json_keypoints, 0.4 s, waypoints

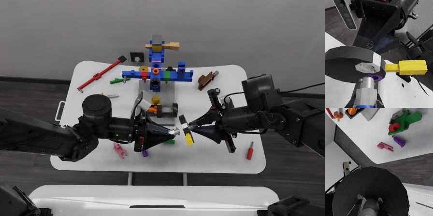R 226 -98 191, 11 78 -62, -67 -40 -63, 14. L 202 -31 193, -3 -99 -13, -78 -6 62, 20. Camera 0 -1 700, 48 -2 -88, 1 -100 3
{"right": {"points": [212.2, -191.1, 265.0, 236.8, -90.7, 201.6, 214.2, -104.4, 180.3]}, "left": {"points": [205.0, 87.5, 209.1, 186.4, -32.7, 205.9, 217.5, -30.2, 181.0]}}

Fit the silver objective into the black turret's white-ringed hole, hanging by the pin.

{"right": {"points": [212.2, -191.2, 265.3, 232.4, -93.8, 197.6, 219.1, -101.8, 185.0]}, "left": {"points": [207.2, 86.3, 212.4, 196.6, -33.4, 204.7, 212.6, -32.4, 192.6]}}
